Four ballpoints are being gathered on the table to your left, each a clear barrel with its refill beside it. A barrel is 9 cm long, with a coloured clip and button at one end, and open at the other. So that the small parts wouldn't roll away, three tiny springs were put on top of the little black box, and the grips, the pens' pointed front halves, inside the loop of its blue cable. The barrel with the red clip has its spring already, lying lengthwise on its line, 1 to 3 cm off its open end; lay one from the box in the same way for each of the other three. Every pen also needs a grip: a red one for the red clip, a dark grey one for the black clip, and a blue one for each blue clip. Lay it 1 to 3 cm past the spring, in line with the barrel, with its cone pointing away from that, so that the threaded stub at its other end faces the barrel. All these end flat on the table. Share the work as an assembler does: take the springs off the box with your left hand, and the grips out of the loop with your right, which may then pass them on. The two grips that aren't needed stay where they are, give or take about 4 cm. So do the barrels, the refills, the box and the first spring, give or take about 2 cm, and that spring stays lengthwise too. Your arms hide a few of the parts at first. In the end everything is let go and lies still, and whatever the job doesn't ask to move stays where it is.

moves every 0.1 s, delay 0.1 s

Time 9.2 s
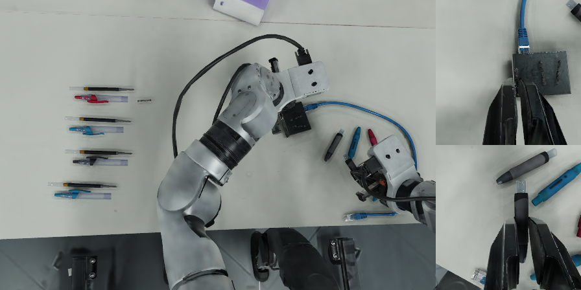C576 R586664277475587543585498553010e631617234 L557666306557581515525500403004e508629261

R477497494496492500491 L476491483500503498497
R472504493495491499491e488472525 L471493477500505498497
R465505496497487500491e481476532 L458496471499506498497
R472512491495490500491 L464497478500504498497
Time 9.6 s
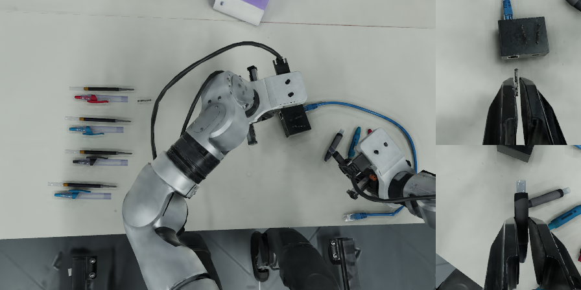C576 R576659279468585542576496565010e629608242 L544664299557581512522499402004e497629257

R490513491493498498491 L490493489501504497497
R484504501499494499491 L482493485501504497497
R482501502500494500491 L478497486
R489500502500496500491 L485496492
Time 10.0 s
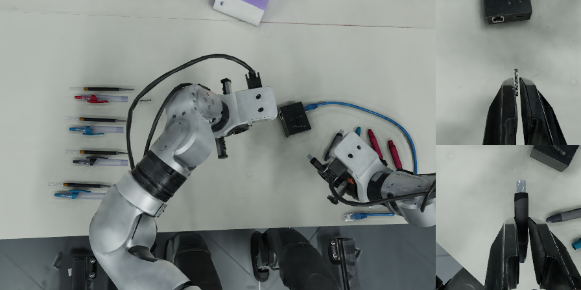C576 R568662277463586534569500573010e625607248 L534664293558581510518499402004e489629250

R502499503 L502495499501502497497
R501499502 L500497500
R500498502 L500498500
R500498502
